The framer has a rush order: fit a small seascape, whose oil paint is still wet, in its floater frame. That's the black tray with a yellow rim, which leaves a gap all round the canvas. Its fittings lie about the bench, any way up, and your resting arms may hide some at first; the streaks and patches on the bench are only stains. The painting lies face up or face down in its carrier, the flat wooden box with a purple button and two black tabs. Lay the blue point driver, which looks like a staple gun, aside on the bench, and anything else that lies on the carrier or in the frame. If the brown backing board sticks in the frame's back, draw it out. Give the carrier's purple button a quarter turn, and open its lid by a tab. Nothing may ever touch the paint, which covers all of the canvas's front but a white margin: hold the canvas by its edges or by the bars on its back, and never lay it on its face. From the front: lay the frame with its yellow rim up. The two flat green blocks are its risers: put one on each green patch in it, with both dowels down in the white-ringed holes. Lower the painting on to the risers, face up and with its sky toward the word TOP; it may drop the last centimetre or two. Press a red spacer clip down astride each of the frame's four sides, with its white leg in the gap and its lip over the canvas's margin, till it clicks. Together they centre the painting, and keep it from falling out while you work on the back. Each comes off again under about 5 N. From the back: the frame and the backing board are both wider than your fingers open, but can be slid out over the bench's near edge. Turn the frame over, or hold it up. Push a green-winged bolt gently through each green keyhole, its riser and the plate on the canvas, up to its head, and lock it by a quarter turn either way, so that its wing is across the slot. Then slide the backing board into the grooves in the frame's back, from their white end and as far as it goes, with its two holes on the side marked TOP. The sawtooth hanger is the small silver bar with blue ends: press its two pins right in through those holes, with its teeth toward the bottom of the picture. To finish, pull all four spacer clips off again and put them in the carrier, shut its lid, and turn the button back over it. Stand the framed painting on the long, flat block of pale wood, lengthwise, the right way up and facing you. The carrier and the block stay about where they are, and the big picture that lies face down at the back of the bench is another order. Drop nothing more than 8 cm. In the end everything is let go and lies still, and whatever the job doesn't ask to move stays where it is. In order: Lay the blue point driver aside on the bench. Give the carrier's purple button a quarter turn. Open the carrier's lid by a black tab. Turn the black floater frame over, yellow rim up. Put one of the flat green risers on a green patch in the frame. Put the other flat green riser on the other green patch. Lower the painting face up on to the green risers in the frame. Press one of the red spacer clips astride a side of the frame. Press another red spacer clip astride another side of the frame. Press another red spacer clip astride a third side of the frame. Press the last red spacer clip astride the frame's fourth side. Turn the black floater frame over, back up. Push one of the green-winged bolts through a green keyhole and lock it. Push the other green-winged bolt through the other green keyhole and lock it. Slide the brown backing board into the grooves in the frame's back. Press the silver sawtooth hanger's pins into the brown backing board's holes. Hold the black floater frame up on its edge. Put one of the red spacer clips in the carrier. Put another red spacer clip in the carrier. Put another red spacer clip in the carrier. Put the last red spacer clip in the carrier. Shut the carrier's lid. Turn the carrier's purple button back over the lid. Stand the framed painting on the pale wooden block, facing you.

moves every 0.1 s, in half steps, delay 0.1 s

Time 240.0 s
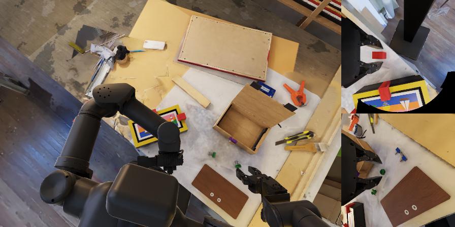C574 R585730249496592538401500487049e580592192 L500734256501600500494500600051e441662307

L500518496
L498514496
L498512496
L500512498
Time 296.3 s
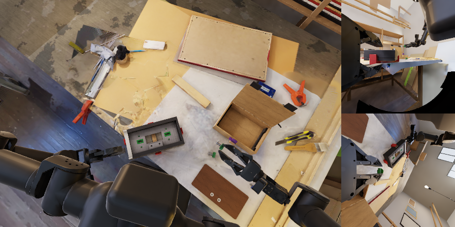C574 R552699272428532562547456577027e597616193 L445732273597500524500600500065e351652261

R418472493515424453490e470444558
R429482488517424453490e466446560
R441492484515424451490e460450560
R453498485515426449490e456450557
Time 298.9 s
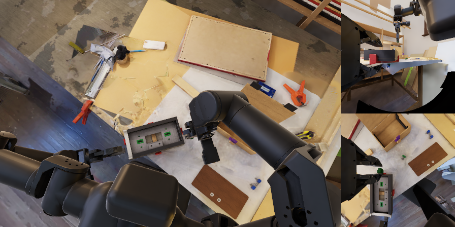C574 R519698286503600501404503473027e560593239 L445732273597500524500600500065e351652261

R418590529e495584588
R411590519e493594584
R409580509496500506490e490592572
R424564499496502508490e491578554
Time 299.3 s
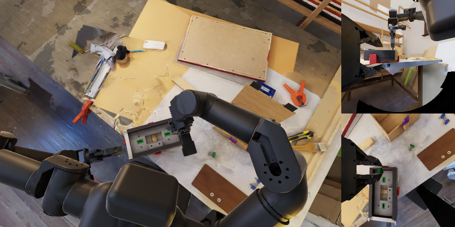C574 R505714291503600501404503473027e559606252 L445732273597500524500600500065e351652261

R450538497496502504490e494552532
R478516497e497524514
R492504500
hold
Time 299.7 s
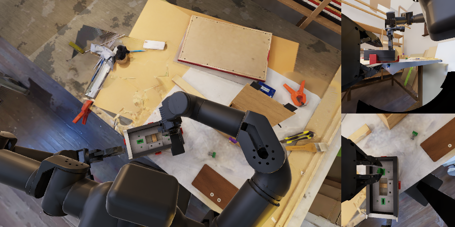C574 R497721291501600499404500474027e558616259 L445732273597500524500600500065e351652261

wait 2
R500502502
R498504502
R496506502
R496506502e512526505
R498506502e516530505
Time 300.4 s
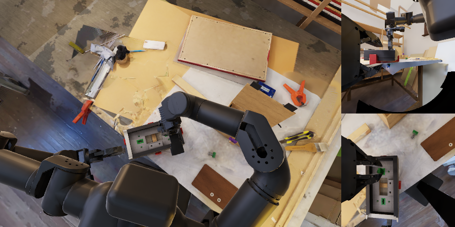C574 R497721291501600499404501474027e558617259 L445732273597500524500600500065e351652261

R496508498
R498506498
R500504500
R500506500e512520501
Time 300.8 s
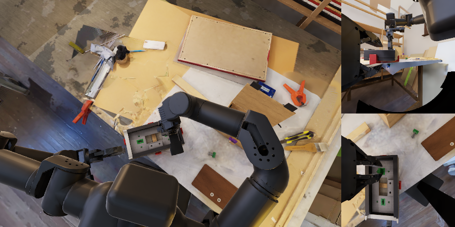C574 R496723291501600499404501474027e560621260 L445732273597500524500600500065e351652261

R500508500e514526501
R498506498
R498506498
R500508498
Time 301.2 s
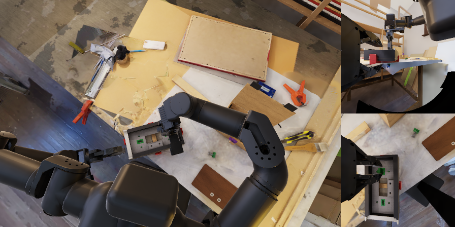C574 R496724291501600499404501474027e561624260 L445732273597500524500600500065e351652261

R502506498
R502506498e510520501
R500508498e512524501
R500508498
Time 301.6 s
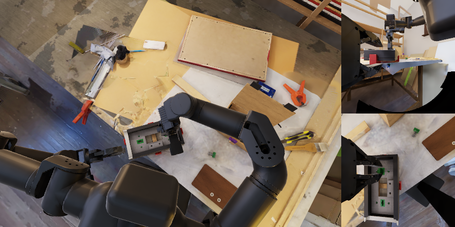C574 R496724291501600499404501474027e562626261 L445732273597500524500600500065e351652261

R500506498
R502508498
R502506498
R500506500
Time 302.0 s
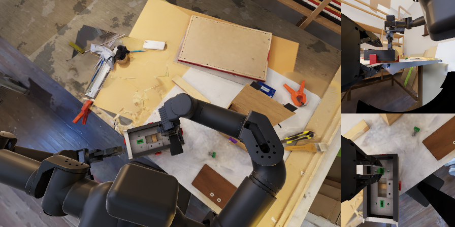C574 R496726291501600499404501474027e563629261 L445732273597500524500600500065e351652261

R500508500e510522501
R502508498e510524501
R500508498
R500506500
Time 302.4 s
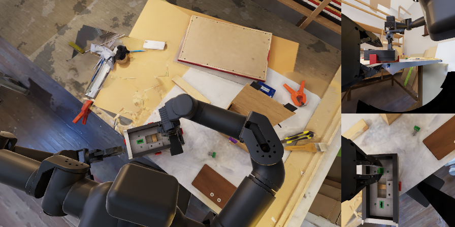C574 R496727291501600499403501474027e563631261 L445732273597500524500600500065e351652261

R500506498
R500506498
R500506500
R500506500e506518500
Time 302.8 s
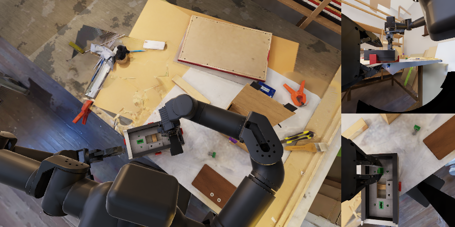C574 R496728291501600499403501474027e564632261 L445732273597500524500600500065e351652261

R500506500e508520498
R500506498
R500506500
R500506500
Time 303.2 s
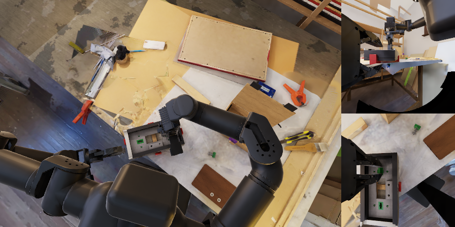C574 R496729291501600499403501474027e564634261 L445732273597500524500600500065e351652261

R500500500
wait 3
R500500500500516500490
R500502500500532500490
R502502496500538500490
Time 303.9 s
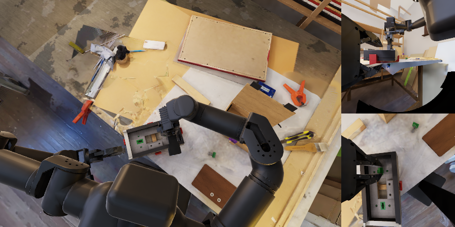C574 R496729292500600499401500486027e566634260 L445732273597500524500600500065e351652261

R502502496500538500490
R502502496500538500490
R502502496498538500490
R502502494498536500490
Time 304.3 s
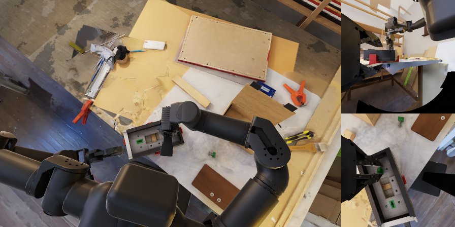C574 R496729292500600499401500515027e569635258 L445732273597500524500600500065e351652261

R502502494500536500490
R500502494500538500490
R500502494498538500490
R500502494498536500490
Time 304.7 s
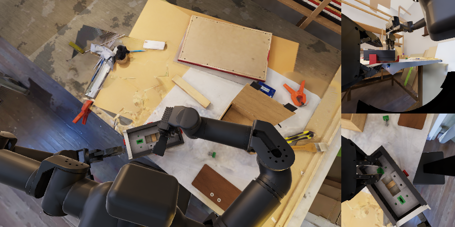C574 R496729292500600499408500539027e571635257 L445732273597500524500600500065e351652261

R500502494500536500490
R500502494500536500490
R498502494498536500490
R498502496498538500490
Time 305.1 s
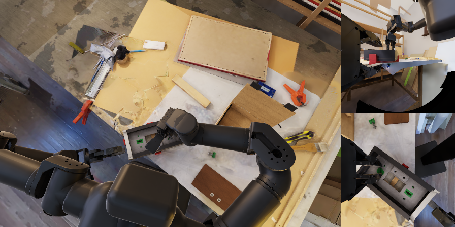C574 R496729292500600499424501566027e571637257 L445732273597500524500600500065e351652261

R498502496500538500490
R498502496500536500490
R496502496500536502490
R496502496500536502490
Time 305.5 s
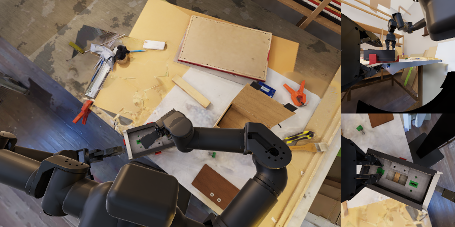C574 R496729291500600499446500584027e569639259 L445732273597500524500600500065e351652261

R496502496500536500490
R496502496498538500490
R496502496498538502490
R496502496500520502490
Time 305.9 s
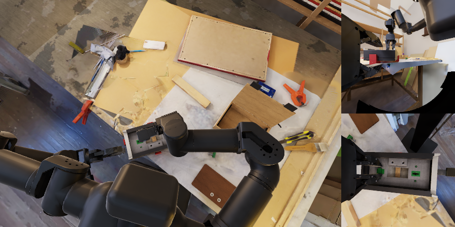C574 R496729291500600499472500596027e567643261 L445732273597500524500600500065e351652261

R496502496
R496502496
R496502496
R498502496
R498502496
R498502496
R498502496
R498502496
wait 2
R498502498498500500514
R498502498498500500514
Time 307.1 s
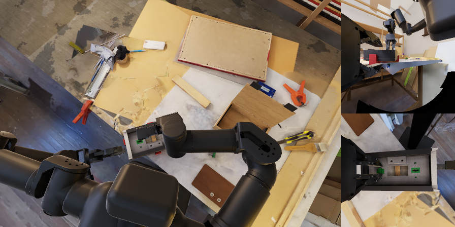C574 R496729291499600500474500597028e566645261 L445732273597500524500600500065e351652261

R498502498498500500512
R500500500500500500505
hold
hold
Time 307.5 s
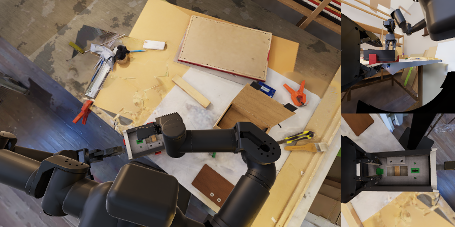C574 R495729291499600499474501597039e566645261 L445732273597500524500600500065e351652261

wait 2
R502482500
R502466500
R502444504
R502432504
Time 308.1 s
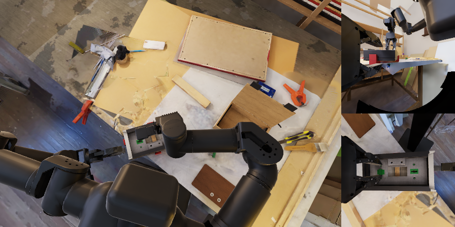C574 R495725290499600498474501596040e566643261 L445732273597500524500600500065e351652261

R500456506502500500508
R500484506502500500508
R502498500500500500506
hold
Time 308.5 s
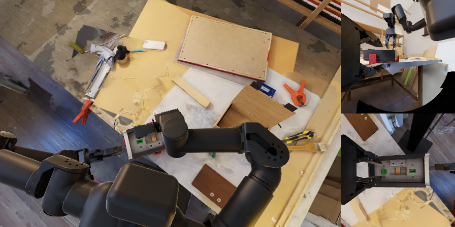C574 R495718291499600499474500596046e566639260 L445732273597500524500600500065e351652261

hold
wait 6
R500500504e498498502
R495498512506496500500e500496500
R493496524512490501500e502494498
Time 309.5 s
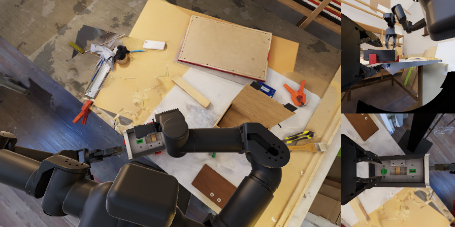C574 R495717291499600500473500596047e567638260 L445732273597500524500600500065e351652261

R488492531516484503500e504490496
R486490539520480503500e508486492
R481486545524474503500e508484492
R477482547528470504500e511482491
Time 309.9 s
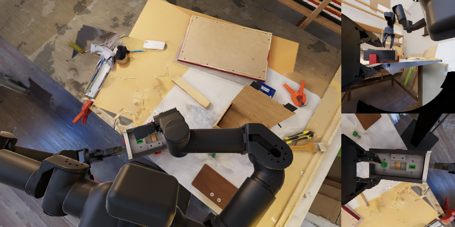C574 R492715299495599513460487591047e568636259 L445732273597500524500600500065e351652261

R473478544530466504500e513478489
R468474538530462502500e513476487
R464472530530458502500e513476485
R461472518530454502500e515474483
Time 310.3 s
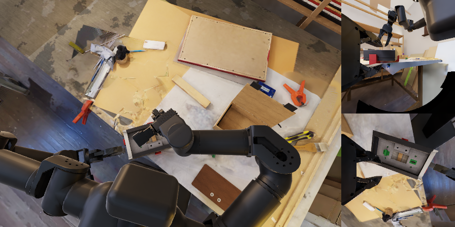C574 R483709308484593534435464567047e571631256 L445732273597500524500600500065e351652261

R462476506528452500500e515474481
R463480490526450500500e515472479
R468486474524448497500e517472477
R474494460520446495500e517472477
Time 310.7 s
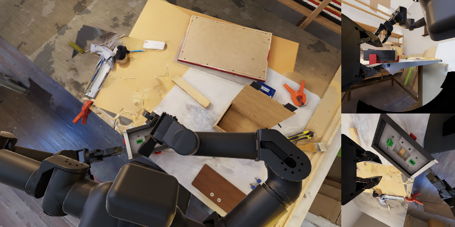C574 R474704306468585543416454530047e574626252 L445732273597500524500600500065e351652261

R479502447516444495500e516474475
R492510435514446493500e516474475
R504520426511448489500e516476475
R517528417505450486500e514478475
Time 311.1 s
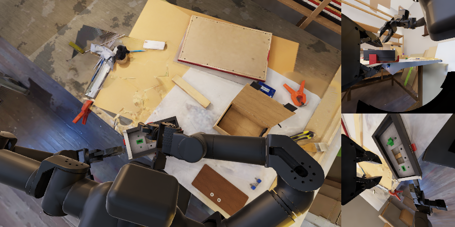C574 R470706292456582536410457488047e577621247 L445732273597500524500600500065e351652261

R529530416503452486500e514478473
R541534416499454486500e514478473
R551536417497458486500e512480475
R561536424495462484500e511484477
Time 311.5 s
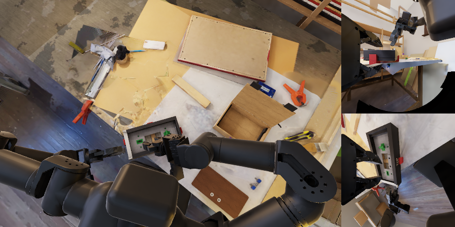C574 R478713274454587519417466457047e580617242 L445732273597500524500600500065e351652261

R564534428493466484500e509486479
R564528438493472484500e509488481
R561524444493476486500e507488482
R555520453495480488500e507490484
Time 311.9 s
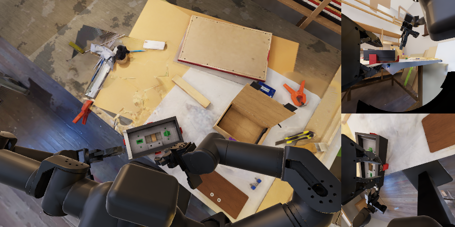C574 R491719259462592505425472440047e582614238 L445732273597500524500600500065e351652261

R548516463495484488500e505494488
R534510474496490492500e502496492
R519506487498494496500e502496494
R508504494e500498498
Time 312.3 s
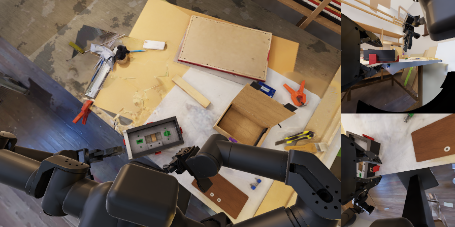C574 R498721254468595500428475435047e582613236 L445732273597500524500600500065e351652261

hold
hold
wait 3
R508506500500496498500e498500502
R532520500499486490500e487496513
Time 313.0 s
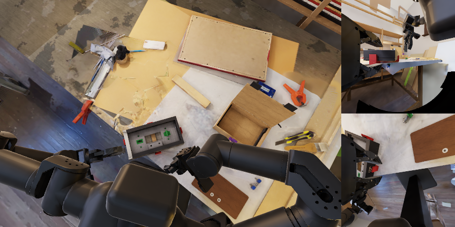C574 R499722254469595499430476433047e581612238 L445732273597500524500600500065e351652261

R568538502495474478500e474494529
R606550508492466465500e462492540
R635548518489462457500e453492545
R655536529489464451500e447492547
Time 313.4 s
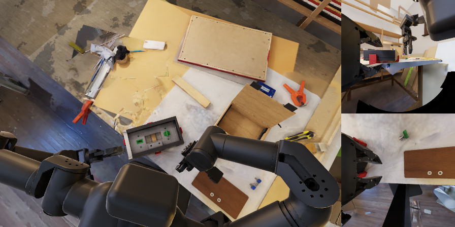C574 R520731255493599489444487418047e575611243 L445732273597500524500600500065e351652261

R660516542489470447500e447494543
R648498545491478449500e452498537
R616488541494486460500e462500528
R569488524495492476500e477500517
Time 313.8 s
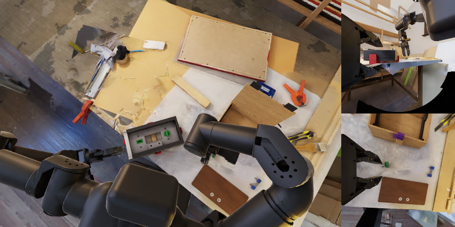C574 R548732263527595485456498410047e567610250 L445732273597500524500600500065e351652261

R525494510499498490500e490500507
R504500500
hold
hold
